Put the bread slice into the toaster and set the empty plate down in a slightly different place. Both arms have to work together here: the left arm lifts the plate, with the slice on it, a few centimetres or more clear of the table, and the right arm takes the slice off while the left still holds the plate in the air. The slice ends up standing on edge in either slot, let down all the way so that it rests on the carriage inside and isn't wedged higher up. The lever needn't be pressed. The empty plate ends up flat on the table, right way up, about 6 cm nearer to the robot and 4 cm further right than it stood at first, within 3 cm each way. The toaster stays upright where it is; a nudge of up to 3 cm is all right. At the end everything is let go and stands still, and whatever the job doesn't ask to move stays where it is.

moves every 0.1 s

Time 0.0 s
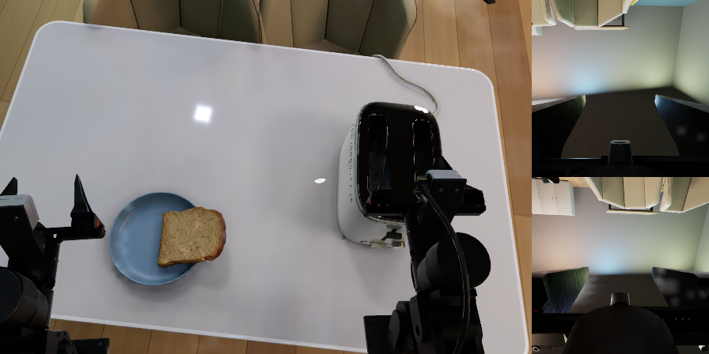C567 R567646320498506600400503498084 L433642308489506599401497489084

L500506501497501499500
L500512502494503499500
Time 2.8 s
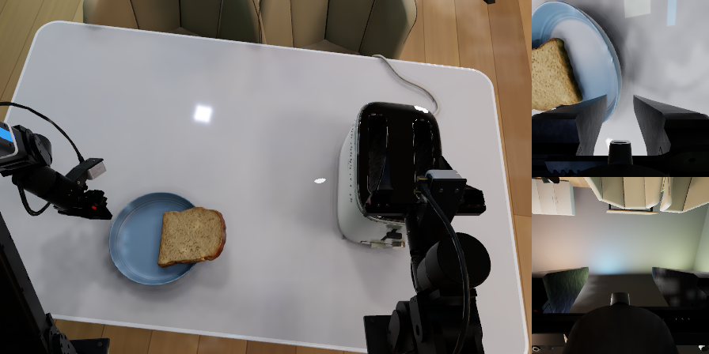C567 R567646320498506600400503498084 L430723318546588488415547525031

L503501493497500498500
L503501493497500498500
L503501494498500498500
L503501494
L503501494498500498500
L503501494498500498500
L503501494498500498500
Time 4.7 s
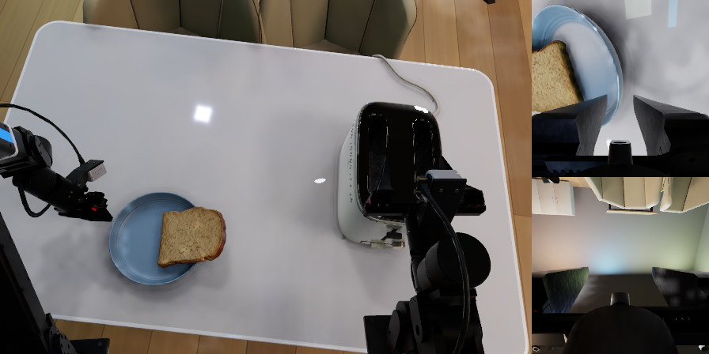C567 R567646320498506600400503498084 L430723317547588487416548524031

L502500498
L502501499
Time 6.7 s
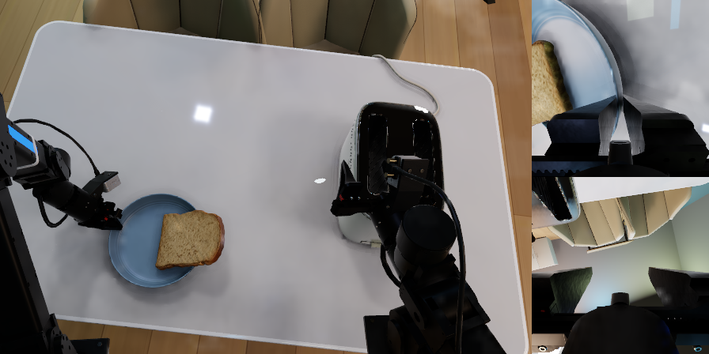C567 R548656321476531592405471485074 L435733314547587486416549524007

R462514505486490521493 L501496501
R460512505486490521495 L501492501
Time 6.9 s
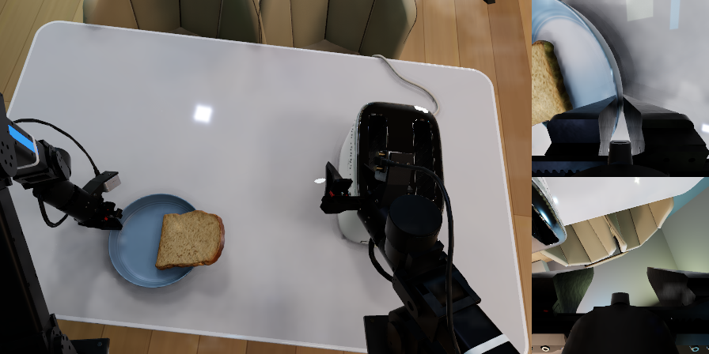C567 R541660322466537586411459483069 L435732314546588486416548524007

R459512505487490521494 L502480504
R459513505487490522500 L505469506
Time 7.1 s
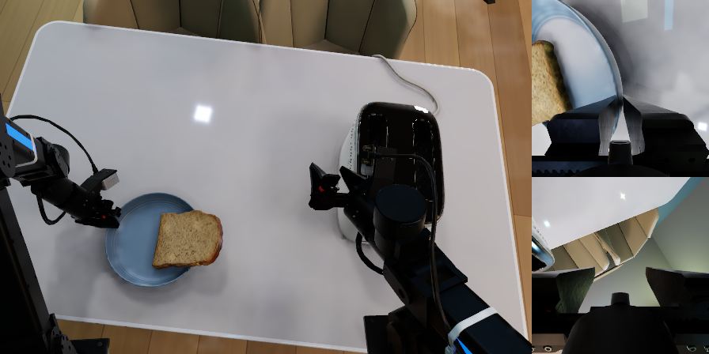C567 R534664322457542580417447483066 L434730316543589486415546526007

R459513505487489522500 L510459512499498495494
R458512504487489522500 L512456517498498495494
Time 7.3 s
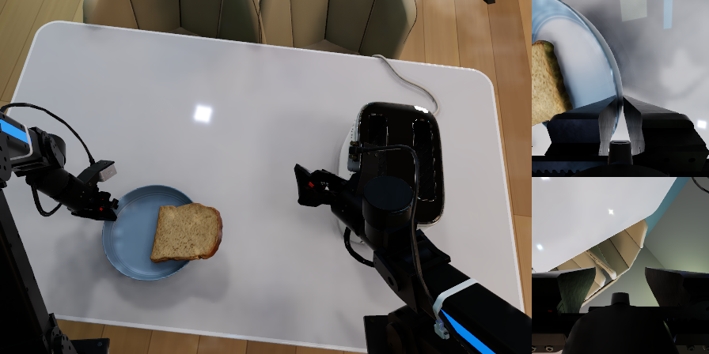C567 R527668323447544572426435485065 L434723318543589486415545526007

R458512504487489521500 L514454523498498494494
R458513504486489521500 L515452527498498494494
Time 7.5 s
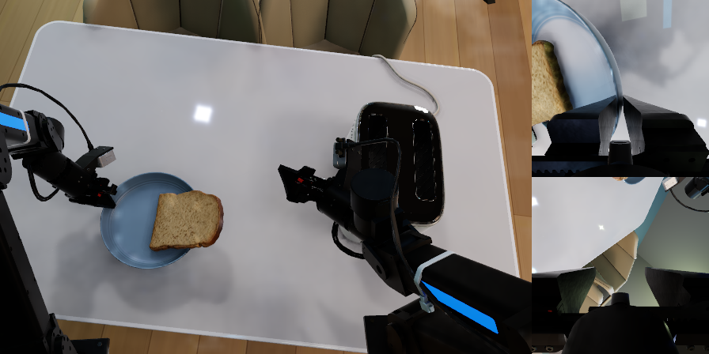C567 R520671323437544564435425488065 L434716323543589486415545526007

R461513504487490520494 L516454525498497493494
R464512504489491519494 L517457522498497493494
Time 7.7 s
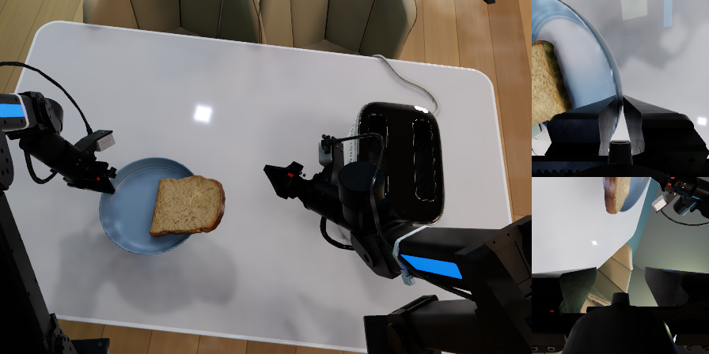C567 R513675324429542556444417492061 L435709329543589486415545526007

R469511503490492517495 L515462518498497493494
R472509502492492515500 L514466516498498493494
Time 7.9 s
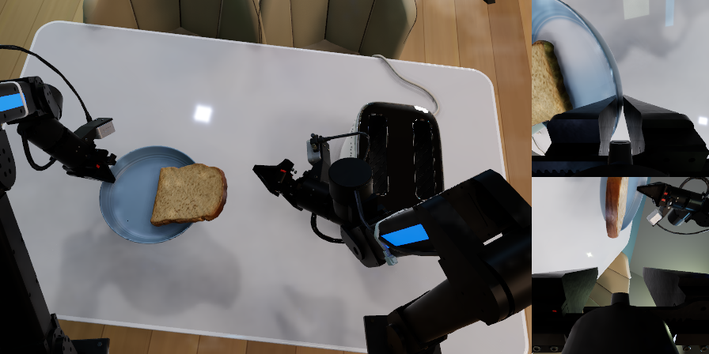C567 R508677324423539550453412495059 L436704332544589485415546526007

R478506501493494511500 L513471513498498493494
R482505500495495509500 L513475511498498494494
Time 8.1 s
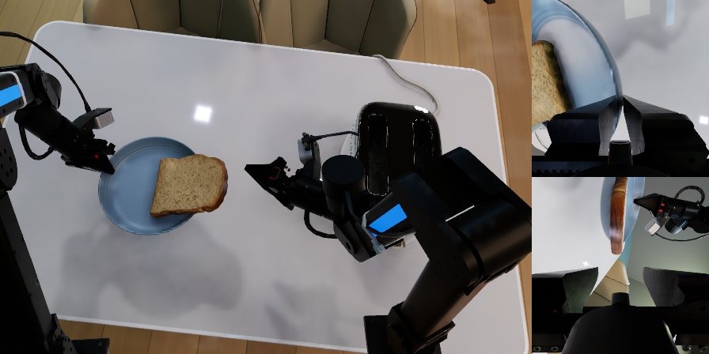C567 R504679325419536546459409498058 L437700335544588485415547526007

R488504499496496506500 L512481507498498494494
R492503498497497504500 L511485505499498494494
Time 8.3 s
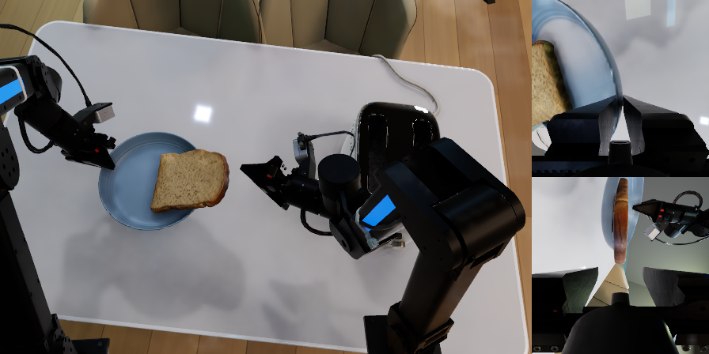C567 R502679325417534544462408499058 L437698336544588484415547526007

R496501498499498502500 L509489502499497494494
R498502497 L509491502500497494494
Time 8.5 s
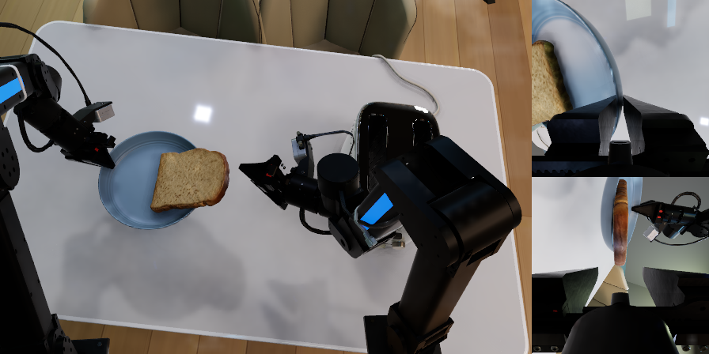C567 R502679325416533543463407499058 L437697336544588484415547525007

R498502497 L509492502500498494494
R499502497 L509492502500498494494
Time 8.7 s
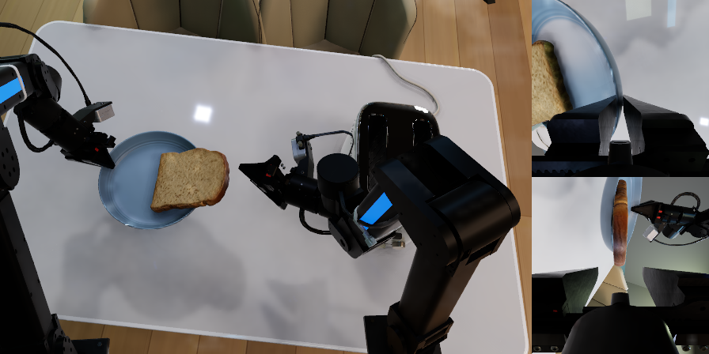C567 R502679325416533543463407499058 L437697336544588484415547525007

R499502497 L509492502500498494494
R499502498 L509492502500498494494
R499502498 L509492502500498494494
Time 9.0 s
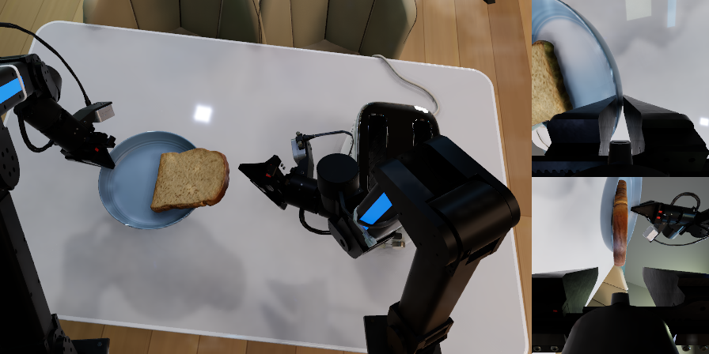C567 R502679325416533543463407499058 L437697336545588484416547525007

R499502498 L509492502500498494494
R499502497 L508493501500498495494
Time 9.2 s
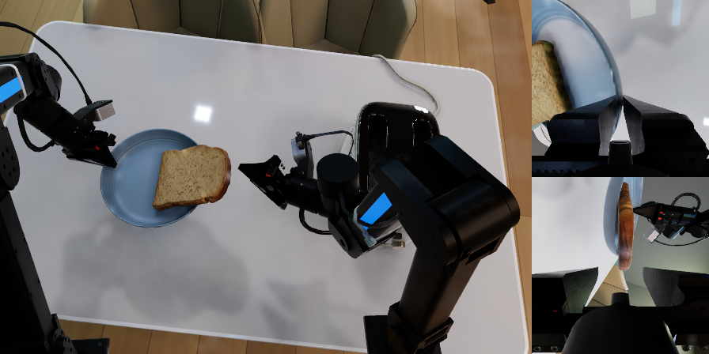C567 R502679325416533543463407499058 L439696336548587484417550524007

R499502497 L504496501
R499501498 L502497501
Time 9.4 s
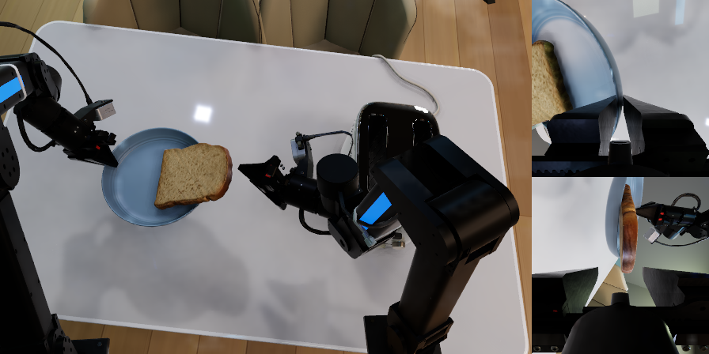C567 R501679325416533543463407499058 L439696336549586485417551524007

R500501498 L501498501
R500501498 L501498500
R500501498 L501498500
R500501498 L501498501
R500501498 L501498501
R500501498 L501498501
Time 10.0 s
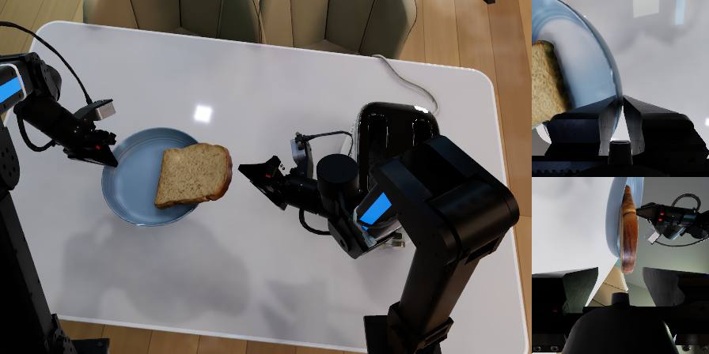C567 R501679325416533542463407499058 L439696336549586485417551524007

L501498500
L501498500
L501498500
L501498500
R496500500500501500500 L501498501
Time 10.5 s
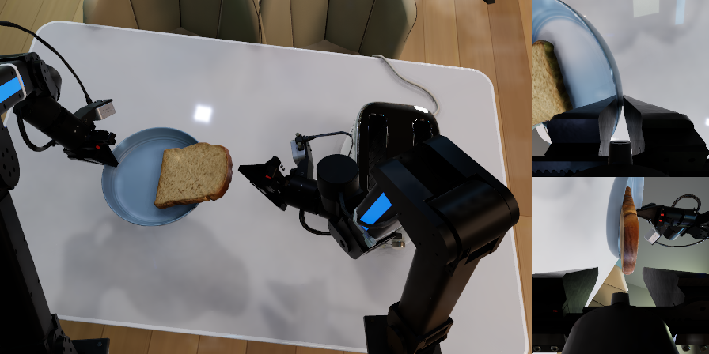C567 R501680324416533542463407499058 L439696336549586485417551523007

R492500499499501499500
R484500502499503498500
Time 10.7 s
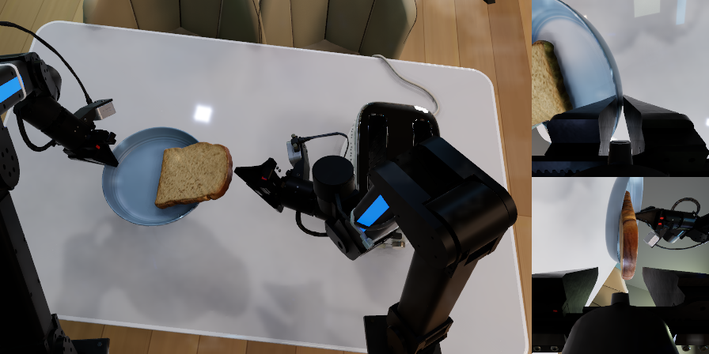C567 R499680323416534541463407500058 L440695336549586485417551523007

R479502505499505497500
R477505509499505497494
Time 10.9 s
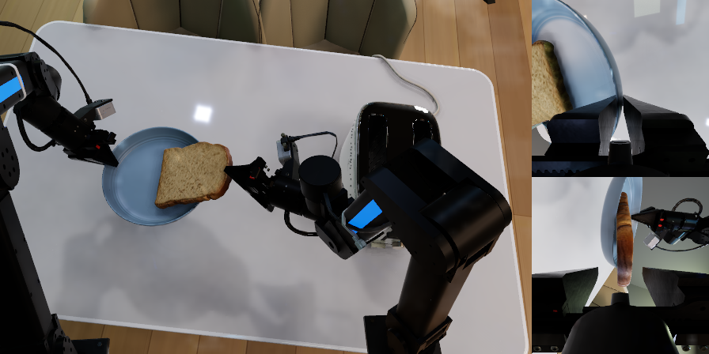C567 R494679324417535543461408500057 L440695336549586485417551523007

R478509513499504497494
R485510511498503498495
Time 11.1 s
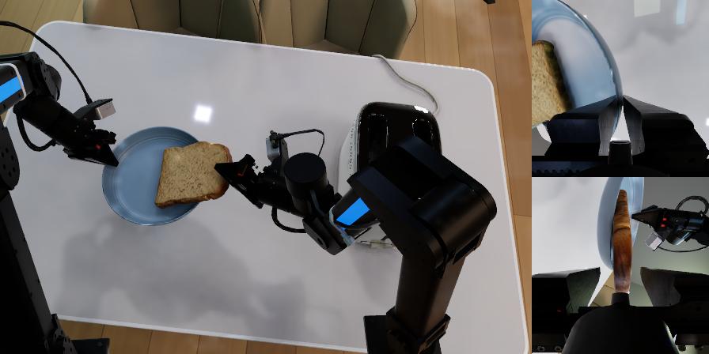C567 R490681326418536544460408501053 L440695336549586485417551523007

R490508508
R496506505499502499460
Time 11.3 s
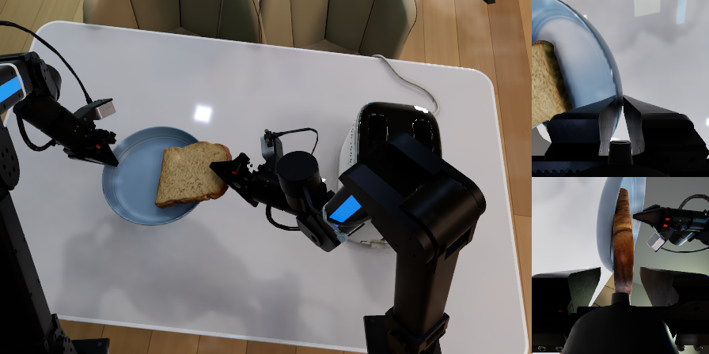C567 R488682327418537544460408502045 L440695337549586485417551523007

R497504504500502499460
R499503503500501500462
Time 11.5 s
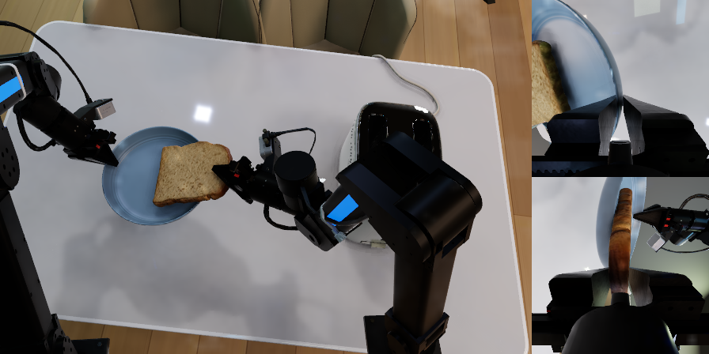C567 R487682327418537544460408502020 L440695337549586485417551523007

R501502503500501500480
R501502502499501500481
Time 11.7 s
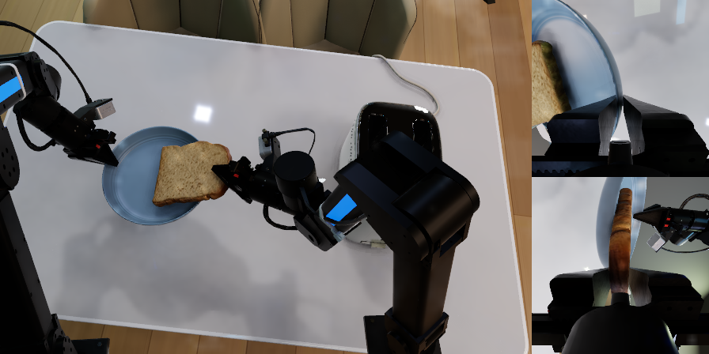C567 R487682327418537544460408502019 L440695337549586485417551523007

R502502502499501499482
R502497502
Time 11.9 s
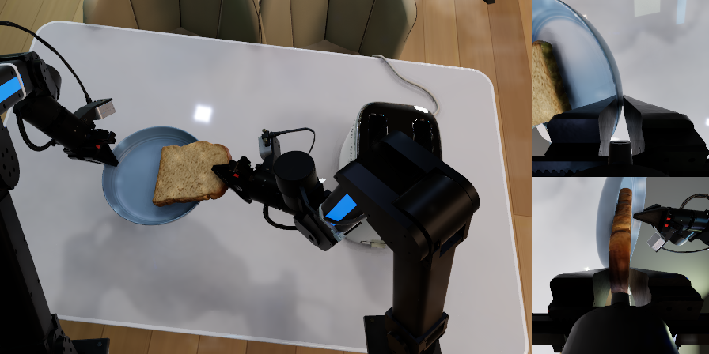C567 R487682327418537544460408502019 L440695337549586485417552523007

R503492502
R504479502
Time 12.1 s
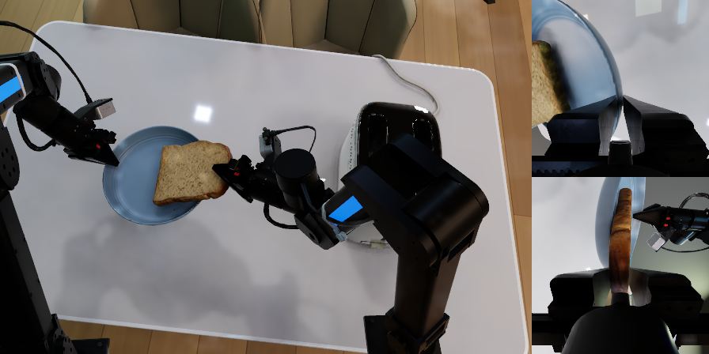C567 R488680327419538544459409503019 L440695337550585485418552523007

R505468502
R505466502 L499501500
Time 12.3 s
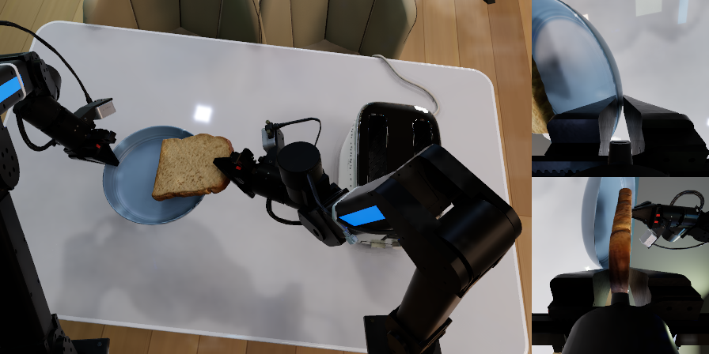C567 R489673328419537545460408503019 L440695337550585485418552523007

R505471501 L499501499
R503481501 L499501500
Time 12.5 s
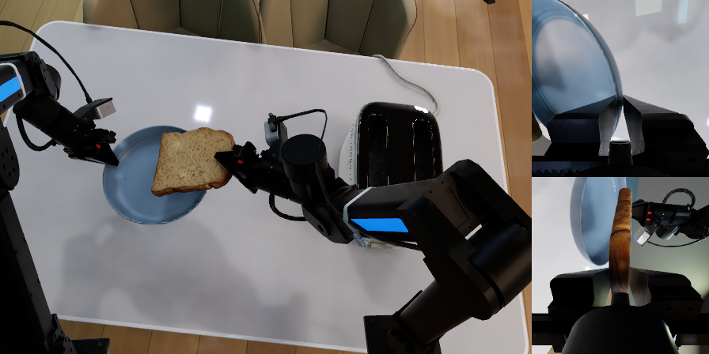C567 R489668328419537545460409503019 L440695337550585485418552523007

R502487501 L499502500
R501494501 L499502499
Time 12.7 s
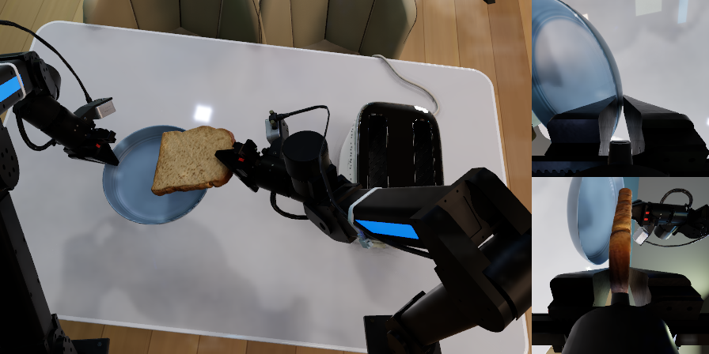C567 R490667327419538544459409504019 L440695337550585485418552523007

R500495502 L499502499
R500496503 L499502499
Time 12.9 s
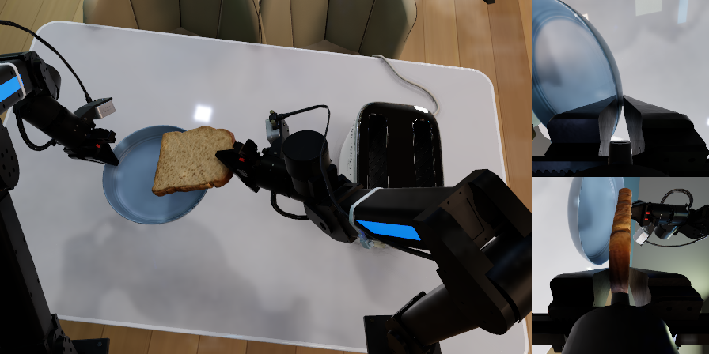C567 R490667327419539544459409504019 L440695337550585485418552523007

R500496503 L499502499
R500496503 L499502499
R499496502 L499502499
